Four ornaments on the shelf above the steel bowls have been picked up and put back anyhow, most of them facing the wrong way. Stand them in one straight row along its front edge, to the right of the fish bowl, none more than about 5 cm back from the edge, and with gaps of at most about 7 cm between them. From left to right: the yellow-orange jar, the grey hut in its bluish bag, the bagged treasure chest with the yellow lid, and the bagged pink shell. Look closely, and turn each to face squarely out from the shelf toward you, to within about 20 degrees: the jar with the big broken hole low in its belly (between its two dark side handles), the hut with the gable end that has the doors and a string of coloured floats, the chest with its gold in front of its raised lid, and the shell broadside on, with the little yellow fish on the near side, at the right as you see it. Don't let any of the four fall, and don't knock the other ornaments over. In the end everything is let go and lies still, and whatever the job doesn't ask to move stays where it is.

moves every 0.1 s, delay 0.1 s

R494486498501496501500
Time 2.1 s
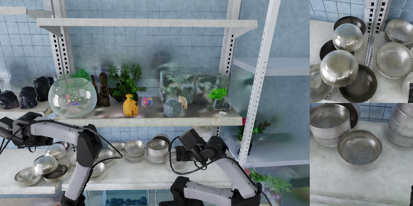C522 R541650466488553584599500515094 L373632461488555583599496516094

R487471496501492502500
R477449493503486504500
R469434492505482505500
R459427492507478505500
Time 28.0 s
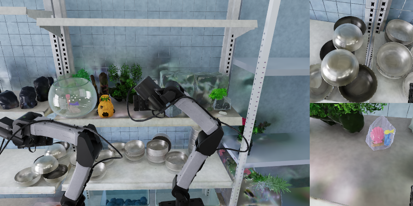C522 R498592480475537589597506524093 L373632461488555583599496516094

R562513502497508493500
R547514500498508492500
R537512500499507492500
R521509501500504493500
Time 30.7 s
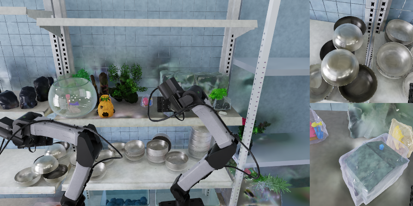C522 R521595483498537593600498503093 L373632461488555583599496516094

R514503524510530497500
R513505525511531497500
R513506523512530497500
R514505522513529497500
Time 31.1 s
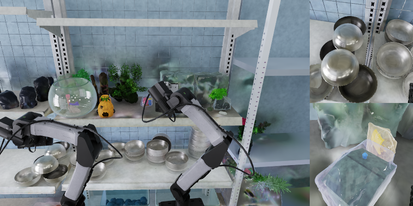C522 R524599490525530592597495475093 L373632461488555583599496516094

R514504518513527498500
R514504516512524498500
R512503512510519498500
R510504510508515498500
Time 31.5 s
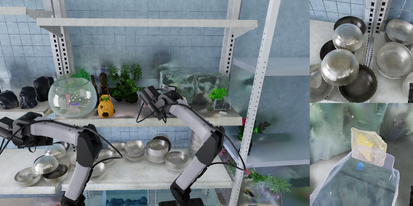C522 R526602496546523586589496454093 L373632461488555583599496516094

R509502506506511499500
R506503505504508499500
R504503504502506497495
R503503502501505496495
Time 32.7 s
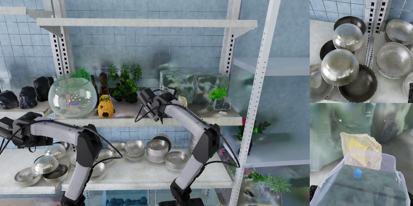C522 R527603499554518582583501445064 L373632461488555583599496516094

R501501499498500498490
R500502500499500499490
R500501500499499499490
R500501500499499500490
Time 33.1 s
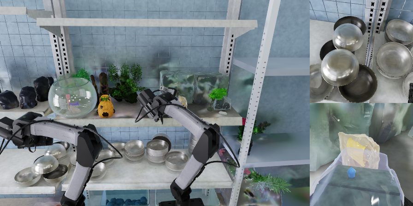C522 R528603498555517582583499444049 L373632461488555583599496516094

R500500500499499500490
R500500500500499501490
R500500500500499501495
R500500500500500501495
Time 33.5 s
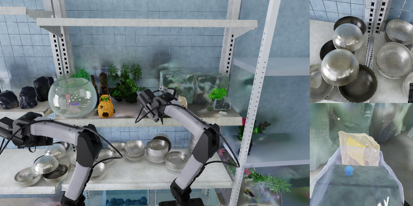C522 R528603498555517582583498445047 L373632461488555583599496516094

R500500500500500501495
R500500500500500502505
hold
hold
R498496500499499502500
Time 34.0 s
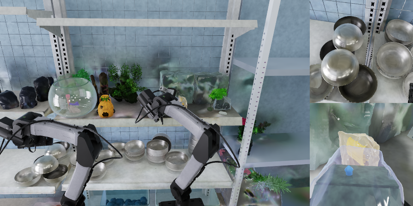C522 R528603498555517582583498444047 L373632461488555583599496516094

R496492501499498503500
R490487501497493504500
R485483501497489504500
R479482499497483504500
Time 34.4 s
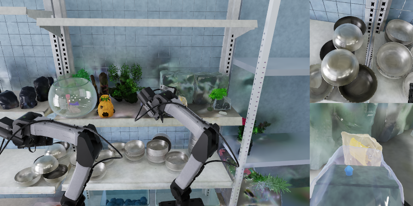C522 R527601499551522583585499448047 L373632461488555583599496516094

R473483499496479503500
R466483498497473504500
R463479498499470506500
R462477497501468507500
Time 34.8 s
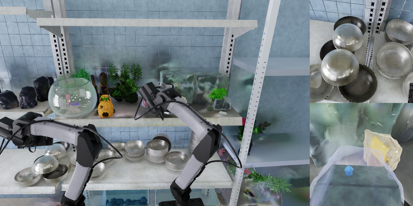C522 R520600498532529590594495468047 L373632461488555583599496516094

R460476498502467507500
R456476498503465507500
R453476499504464507500
R453476498505464508500
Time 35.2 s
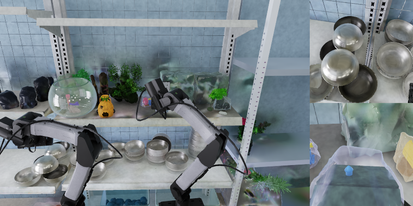C522 R511598496503534594600497498047 L373632461488555583599496516094

R453476498506464508500
R453477496507464508500
R451477495508463508500
R450476493509463509500
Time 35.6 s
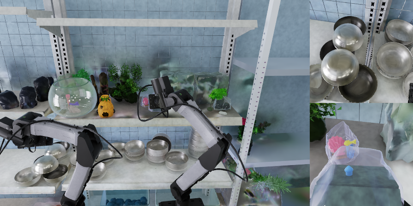C522 R502597495476537590596499527047 L373632461488555583599496516094

R450474491509462510500
R450472489510462510500
R451470487511462511500
R451470487512461511500
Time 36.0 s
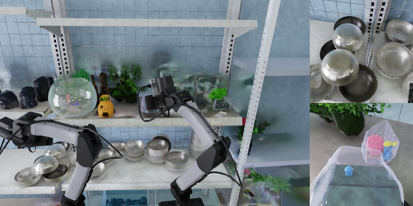C522 R492598494450538578585503553047 L373632461488555583599496516094

R452471487512461511500
R454472488512461510500
R454474488513461510500
R457475487513461510500
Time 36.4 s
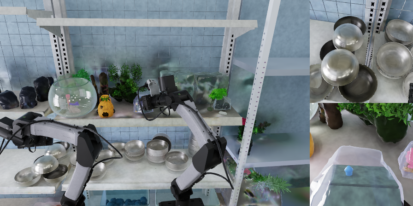C522 R483598492428536560566508575047 L373632461488555583599496516094

R460475487513461511500
R463476487513462511500
R465478486513462511500
R466480486514462512500
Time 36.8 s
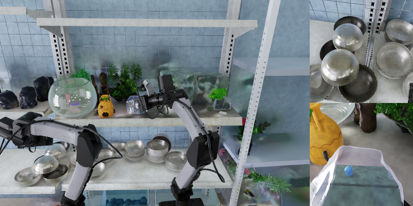C522 R475600491412532536541511590047 L373632461488555583599496516094

R468481486514463512500
R471483488514466512500
R475486488513469512500
R480487490513474512500
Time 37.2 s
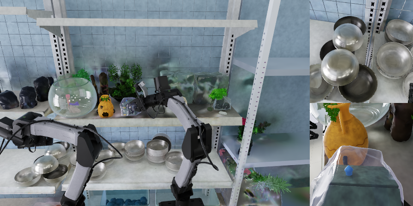C522 R467602491404527511515513598047 L373632461488555583599496516094

R484489491513478511500
R488494493512484509500
R491501497511488507500
R493501497510491506500
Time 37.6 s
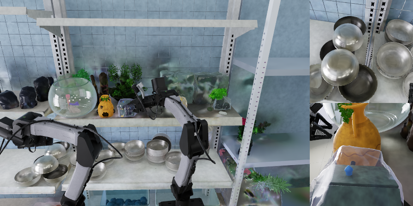C522 R464603490403522501502508600047 L373632461488555583599496516094

R494503498507493505500
R495502497504495504500
R496501497503496503500
R497501496502496502500
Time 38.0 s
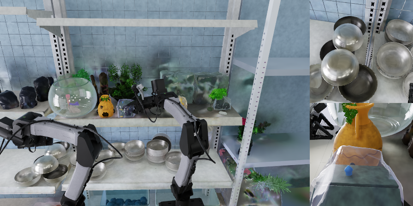C522 R463603491402519499500502600047 L373632461488555583599496516094

R497501496501496502500
R497501496501496501500
R497501496501496502500
R497501496501497501500
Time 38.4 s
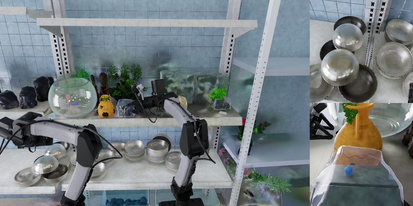C522 R463603491402519499499502600047 L373632461488555583599496516094

R498501497500497501500
R499500497
R499500498
R499500498
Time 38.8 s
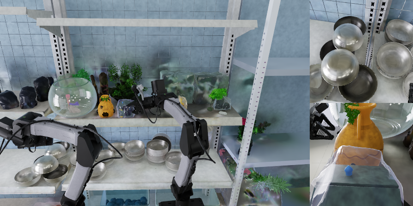C522 R463603490402518498498501600047 L373632461488555583599496516094

hold
R499500499499499500540
R499500499499499500540
R499500500499500500532
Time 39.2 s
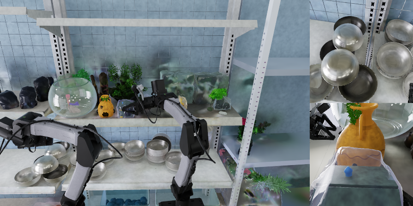C522 R463603490402518497497501600085 L373632461488555583599496516094

R500501500500500500509
R500501501500500500505
hold
hold
